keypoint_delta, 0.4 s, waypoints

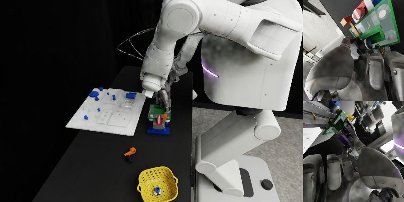R 74 557 856, -6 42 -91, 99 10 -1, 13, tips -42 -84 194, -41 -104 195, -24 -78 97, -5 -82 91, 16 -87 80. L 76 601 737, 10 97 -22, 4 22 97, 58, tips -52 63 200, -52 136 200, -25 77 99, -5 79 94, 14 83 85. Camera 733, 0 61 79, 100 0 0

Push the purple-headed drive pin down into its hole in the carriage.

R500500500513501500488499500t500500500 L487501500501489460505509546t500500500l500500500
